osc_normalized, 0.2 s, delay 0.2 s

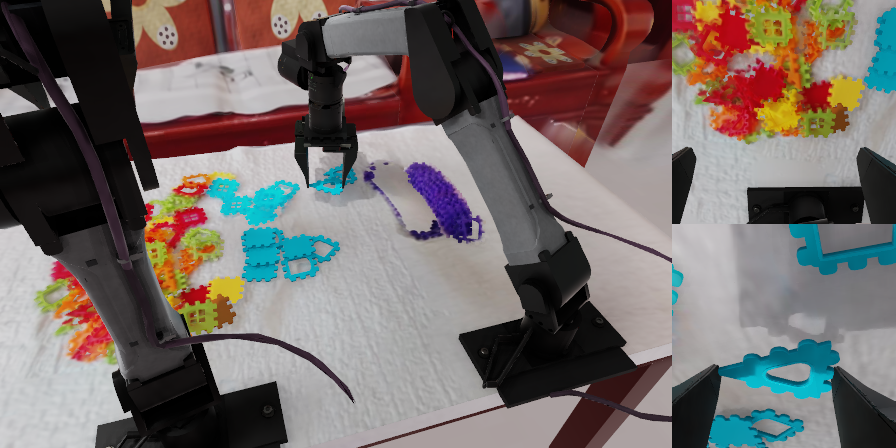R 393 -33 45, 4 1 -100, -26 -97 -2, 61. L 270 274 302, 46 -1 -89, -1 -100 1, 87. Camera -278 136 529, 73 -21 -65, -27 -96 0

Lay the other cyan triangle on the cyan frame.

[0.067, -0.059, 0.000, 0.006, -0.010, 0.076, 0.56, 0.000, 0.000, 0.000, 0.000, 0.000, 0.000, -1.00]
